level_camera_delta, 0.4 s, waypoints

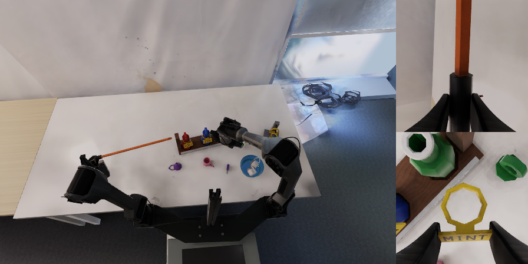R 119 927 494, 10 97 21, 88 2 -48, 47. L -524 912 401, -14 43 89, 12 90 -42, 20. Camera 1031, -2 86 52, 100 3 0

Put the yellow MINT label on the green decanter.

R505473544505456497495 L500500500500500500480
